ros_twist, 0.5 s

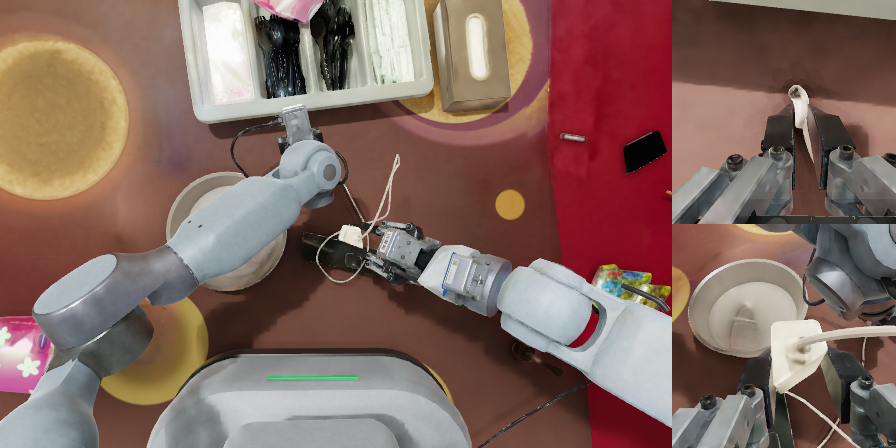R 290 -62 278, 27 70 -66, 93 -37 -1, 29. L 519 35 12, 42 11 -90, 26 -97 0, 10. Camera 297 -7 926, 2 -5 -100, 0 -100 5

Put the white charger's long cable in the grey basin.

right_twist: {linear: {x: 0.000, y: 0.000, z: 0.000}, angular: {x: 0.00, y: 0.00, z: 0.00}}
right_gripper: {position: 0.000}
left_twist: {linear: {x: -0.003, y: 0.000, z: 0.010}, angular: {x: 0.00, y: 0.00, z: -0.01}}
left_gripper: {position: 0.000}
